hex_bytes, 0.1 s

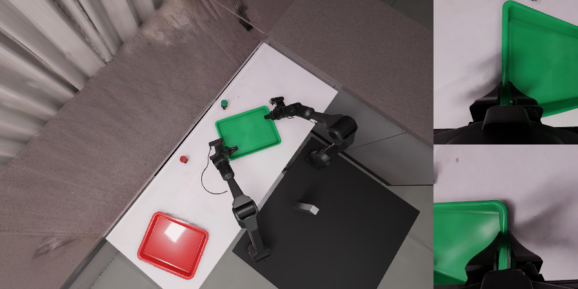R 309 1245 407, -33 93 17, 92 27 30, 11. L 44 1244 207, 12 90 41, 91 -26 32, 10. Camera 1273, 0 98 19, 100 0 0

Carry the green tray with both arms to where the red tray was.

8227DE7657F97F5806FFF82F82D76F7FD7F97FEFFF
